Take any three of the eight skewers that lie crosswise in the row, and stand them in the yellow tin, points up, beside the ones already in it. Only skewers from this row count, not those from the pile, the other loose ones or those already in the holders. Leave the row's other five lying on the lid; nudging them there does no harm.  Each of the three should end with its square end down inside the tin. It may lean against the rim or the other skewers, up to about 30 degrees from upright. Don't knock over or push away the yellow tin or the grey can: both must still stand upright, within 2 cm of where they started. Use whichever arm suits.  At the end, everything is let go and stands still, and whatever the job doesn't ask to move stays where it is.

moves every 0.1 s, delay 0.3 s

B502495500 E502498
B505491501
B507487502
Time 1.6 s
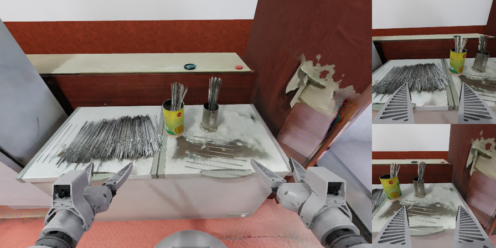C542 R568613329500536593600500500119e548562167 L433616326495540592600505503119e438558166 E500542

B509483503
B511481503
B511480504
B511480504
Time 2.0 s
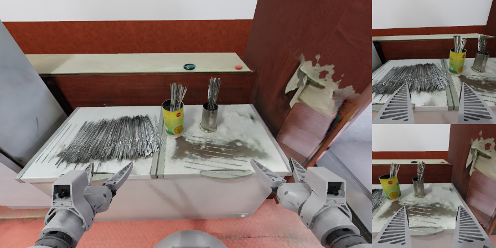C542 R569613329500536593600500500119e549562168 L434616327495540592600505503119e438558166 E500542

B511480504
B511480504
B511480503
B512480504
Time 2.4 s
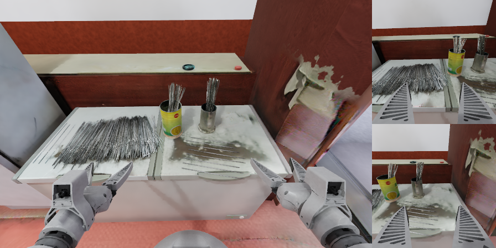C542 R572608325500536593600500499119e550558164 L436611323496540592600505502119e440553163 E500542

B512480504
B512480504
B511480504
B511480504
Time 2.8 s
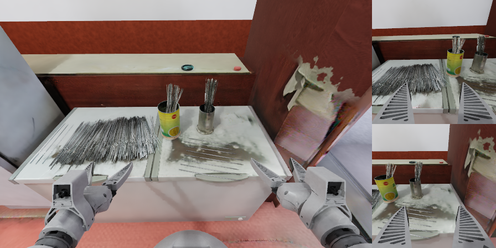C541 R574608332499536593600500501119e555557170 L438611328494540592600505504119e445553167 E500542

B511480504
B511480503
B511480503
B511480504
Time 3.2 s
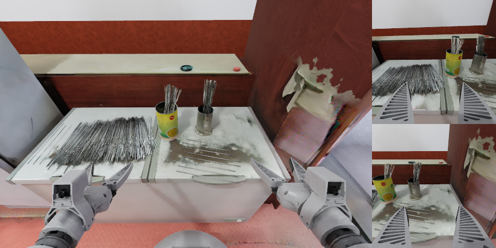C542 R570610327500536593600500500119e549560166 L435613325495540592600505503119e439555164 E500542

B511480504
B511480504
B512480504
B512480504
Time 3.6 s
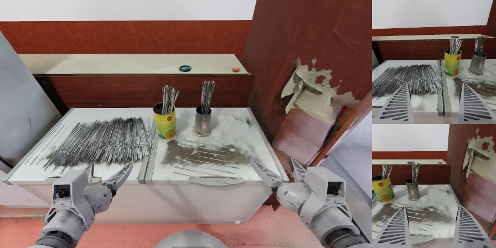C542 R573609327500536593600500500119e553559165 L438612324495540592600505503119e443554163 E500542

B512480504
B511480504
B511480503
B511480503
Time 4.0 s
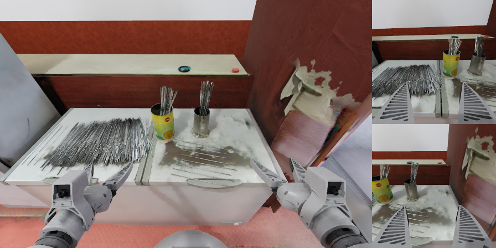C542 R570607330499536593600500501119e550556168 L435610326494540592600505504119e440552165 E500542

B511480504
B511480504
B511480504
B511480504
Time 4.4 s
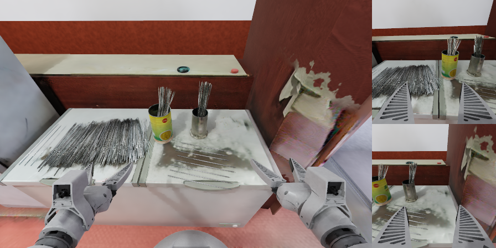C542 R572610326500536593600500500119e551560165 L436613324495540592600505503119e441555163 E500542

B511480504
B511480504
B512480504
B512480503
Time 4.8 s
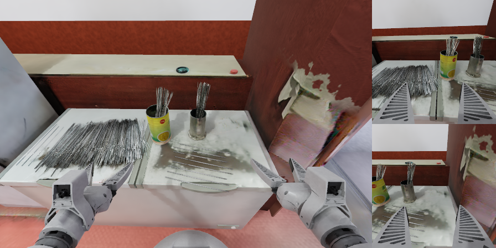C542 R571611326500536593600500500119e550561164 L436614323495540592600505503119e440556162 E500542

B512480503
B511480504
B509484503
B506489502
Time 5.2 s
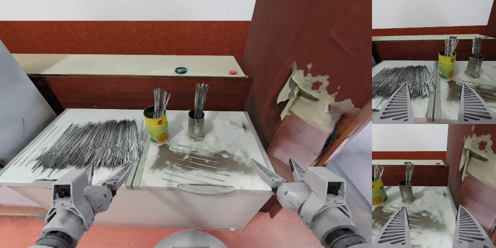C542 R574608328499536593600500501119e555557166 L439610324494540592600505504119e445553163 E500542

B504493501
hold
hold
hold
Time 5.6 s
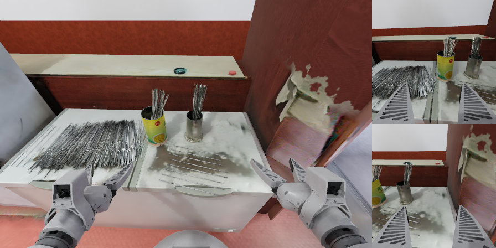C542 R572609329500536593600500500119e550559167 L436612327495540592600505503119e440554166 E500542

hold
L512504508498508500460
L523508517497515500460
L530506523497519500460
L531506524497520500460
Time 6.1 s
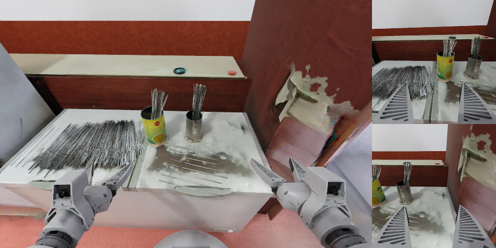C542 R571609328500536593600500500119e550559167 L437613327499541591600506499100e437557168 E500542

L531508523496520501460
L531508523496519501478
L531508522496519502494
L530509522495520502500
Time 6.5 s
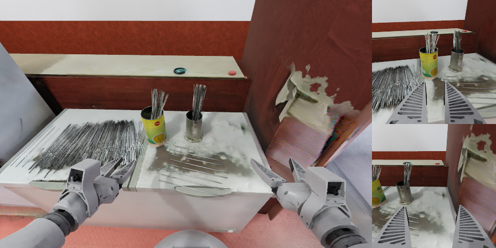C542 R571609328500536593600500500119e550559167 L450618336525548584595505469025e422570181 E500542

L530510521495520503500
L528509521496519504500
L530511518495520504500
L529512518495520505500
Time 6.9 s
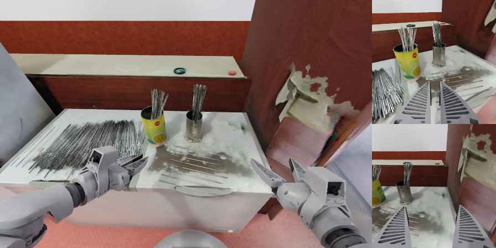C542 R571609328500536593600500500119e550559167 L460623343542554573585504448020e408579199 E500542

L527512518495519506500
L526512517496518507500
L525512517496518508500
L524512516496518508500
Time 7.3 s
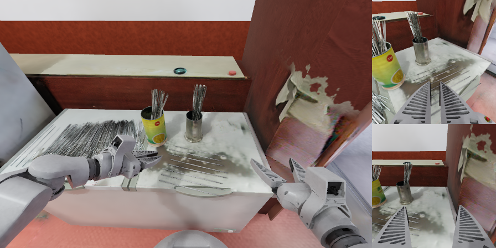C542 R571609328500536593600500500119e550559167 L474630348557563554567502426020e395580226 E500542

L522510517496517509500
L522510518497517510500
L520509520499516511500
L520509520499516510500
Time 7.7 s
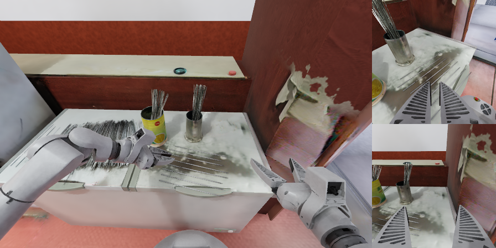C542 R571609328500536593600500500119e550559167 L486639350561573532546501411020e390575254 E500542

L522510517499516511500
L525508517500516511500
L528509513500515511500
L528511511500515512500
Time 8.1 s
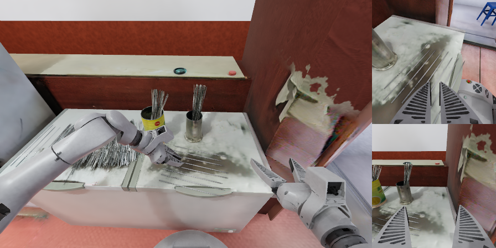C542 R571609328500536593600500500119e550559167 L496649353552585511520501402020e398568282 E500542

L529513506501515513500
L529513505501514513500e545477547
L530516501501513513500e550476543
L528515504503513514500
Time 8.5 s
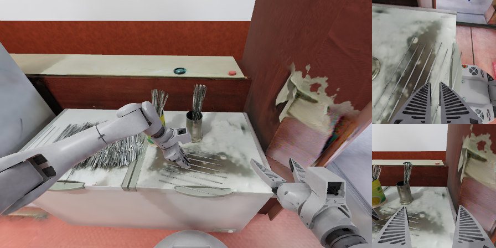C542 R571609328500536593600500500119e550559167 L505658353536593500499500400020e413563302 E500542

L526514500504512513500
L524512496503510511500
L520511494502507509500e544486515
L513506496501504505500e528486510
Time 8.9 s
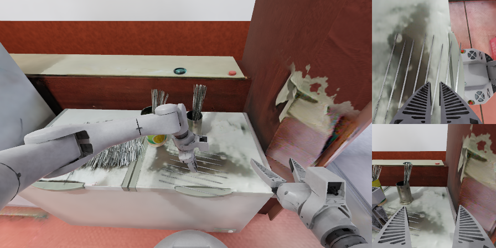C542 R571609328500536593600500500119e550559167 L514666352517599498482501402020e431557314 E500542

L511502500502503504500
L508505498501503505500
L510506494501504505500
L508505496501503504500
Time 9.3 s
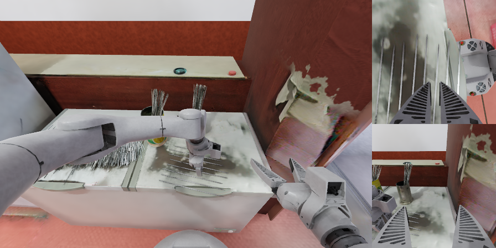C542 R571609328500536593600500500119e550559167 L517670351509600499477501403020e443554318 E500542

L507504496501503503500
L506504496501502502500e515491503
L505503496500502502500e515489503
L505500500501502502500
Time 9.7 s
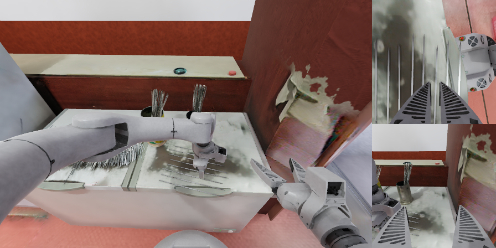C542 R571609328500536593600500500119e550559167 L520672350503600500474501404020e450552319 E500542

L506502498501502502500
L505503496
L503501498
L502501499e505496500
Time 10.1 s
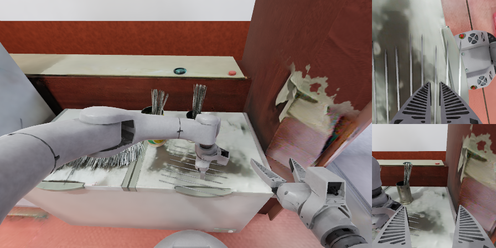C542 R571609328500536593600500500119e550559167 L521674349500600501472501404020e455550319 E500542

L501501499e505496500
L502499499
L503499498
L502499498
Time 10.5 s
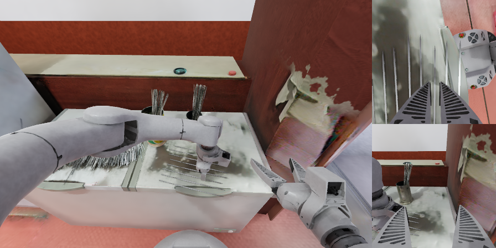C542 R571609328500536593600500500119e550559167 L521674349499600501472501404020e456550319 E500542

L502500498
hold
hold
hold
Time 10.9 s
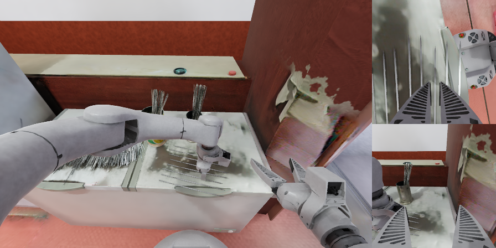C542 R571609328500536593600500500119e550559167 L521674349500600501471501404020e457550319 E500542

hold
hold
hold
L500503500500500501493
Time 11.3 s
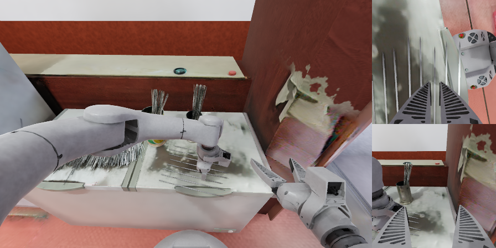C542 R571609328500536593600500500119e550559167 L521674348500600501471501404020e457550319 E500542

L501506500500500501493
L501506500
L500507499
L500506500
L500505500
L499504500
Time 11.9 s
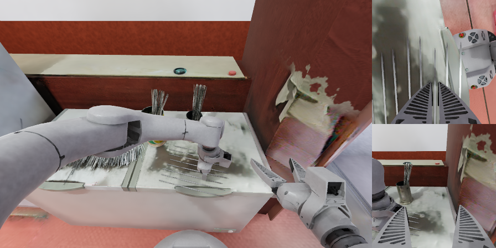C542 R571609328500536593600500500119e550559167 L522676348499600501471501404013e458550319 E500542

L499505500
L498505501
L499503501
L499502501
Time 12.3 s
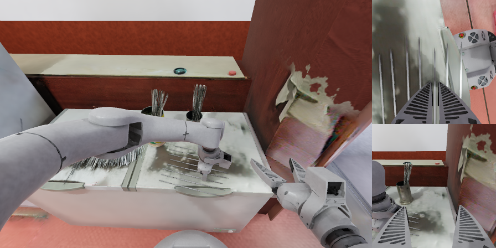C542 R571609328500536593600500500119e550559167 L522678348499600501471501404013e459551318 E500542

L499502501
L498502501
L498502501
L499502501
L498502501
L498502501
L499502501
L498502501
L498502501
L499502501
L498502501
L498502501500500500495
L499502501500500500495
L498502501
L498502501
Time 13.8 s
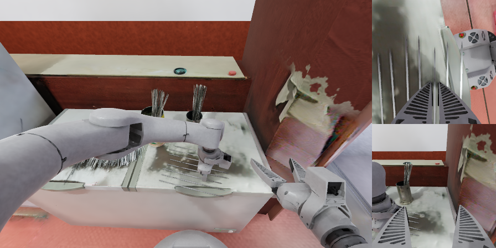C542 R570609329499536593600500500119e550558167 L521677348499600501472500404010e458550318 E500542

L498502501500500500494
L498502501500500500494
L498502501
L498502501
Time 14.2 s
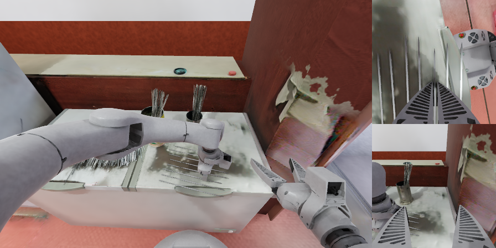C542 R570608329499536593600500500119e550558167 L521677348499600501471500404003e457550318 E500542

L498502501
L498502501
L498502501
L498502501
L498502501
L498502501
L498502501
L498502501
L498502501
L498502501
L498502501
L498502501
L498502501
L498502501
L499485508502497497498
L500467515503494493498
L497458521504491491498
L493458523504491491498
L492460522504491491498
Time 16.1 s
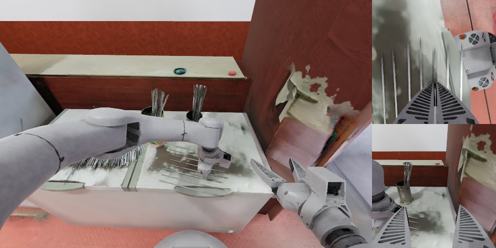C542 R570608329499536593600500500119e550558167 L522671350504600503474504403003e452549318 E500542

L491460523504490490498
L490462523504490490498
L488464521503491491498
L487464521503491490498
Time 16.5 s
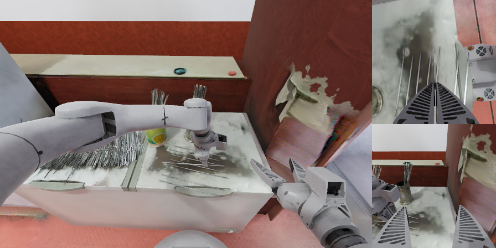C542 R570608329499536593600500500119e550558167 L522654360518598510487513402003e437546319 E500542

L486464522503490490498
L483467521503490490498
L484466520503491490498
L482467519503491490498
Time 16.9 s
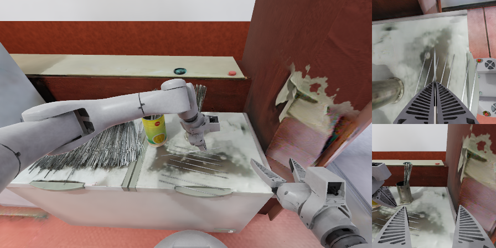C542 R570609329499536593600500500119e550558167 L518635370532593520504520402003e422546315 E500542

L482467520503490490498
L480469519503490490498
L479470518503491490498
L478471517503491490498
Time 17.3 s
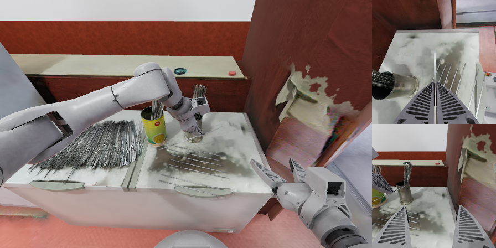C542 R570609329499536593600500500119e550558167 L513622378542586529517523404002e412548309 E500542

L478470518503491490498
L478471517503491489498
L477471517504490489498
L476474515503490489498e482507478
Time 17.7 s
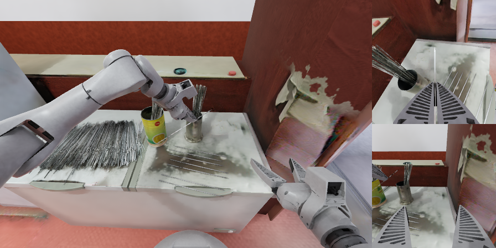C542 R570609329499536593600500500119e550558167 L505605388551576541535525410002e403552301 E500542

L476475513503491489498e483505478
L471472517504491490498
L473475515503491490498
L474476514503491489498
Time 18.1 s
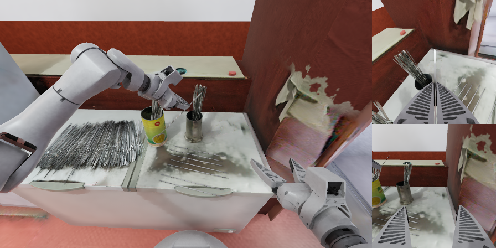C542 R570609329499536593600500500119e550558167 L497593395555566551549524416002e397556293 E500542

L474476513504491489498
L475479511503491489498
L475480510503491488498
L474480510503492488498e496514479
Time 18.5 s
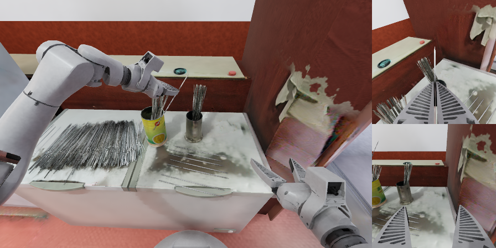C542 R570609329499536593600500500119e550558167 L485580402557553563563521425002e394560285 E500542

L474482510503492488498e496513479
L470482512504490489498
L471484510504490489498
L481490505502494491498
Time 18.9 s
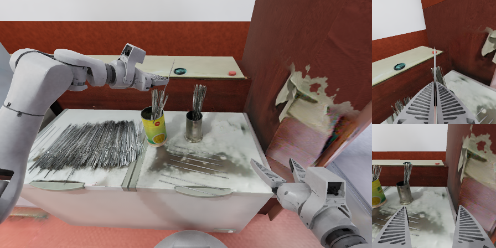C542 R570609329499536593600500500119e550558167 L472569407555538574576512437002e393568277 E500542

L488495503501497494498
L491496503501497496498
L492497502501498496498
L495497501501499497498e498500494
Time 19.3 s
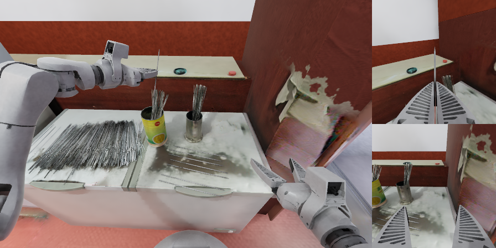C542 R570609329499536593600500500119e550558167 L464564410552530580583506444002e394573272 E500542

L495498501500499498498e497499496
L493499502500498499498
L493498501500498498498
L495498501
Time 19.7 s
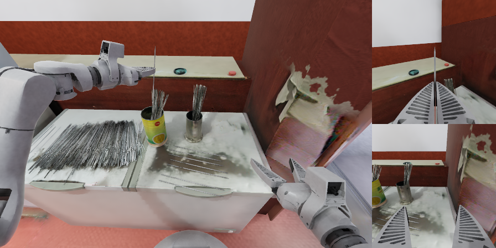C542 R570609329499536593600500500119e550558167 L463563411552527581584504445002e394574270 E500542

L496499500500499498498
L498500500
hold
hold
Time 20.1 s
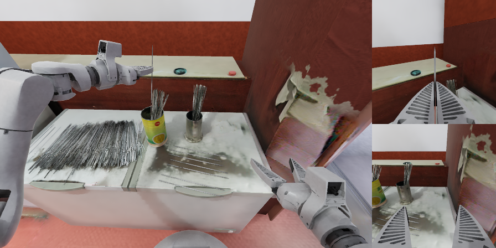C542 R570609329499536593600500500119e550558167 L461562411551526582585503447002e394574270 E500542

hold
L495502514
L491504528
L487503535
L486512527
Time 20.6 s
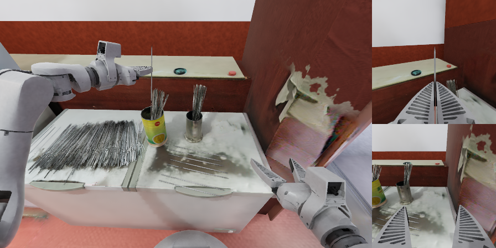C542 R570609329499536593600500500119e550558167 L461563413551525582585501447002e394574271 E500542

L486523519
L488531514
L490535505
L492537498
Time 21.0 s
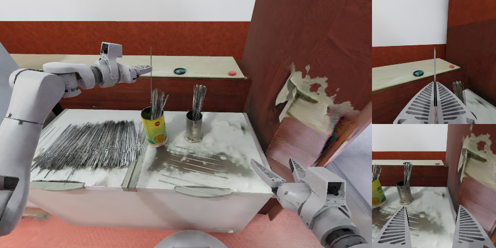C542 R570609329499536593600500500119e550558167 L456568424551525583585502447002e395572275 E500542

L493541494
L494542493
L495542492
L496541491
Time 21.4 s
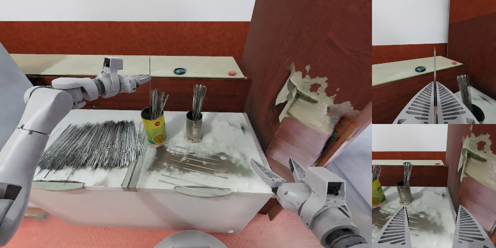C542 R570609329499536593600500500119e550558167 L453583424550524583585502448002e395575271 E500542

L496541491
L496541491
L496539492
L498527494
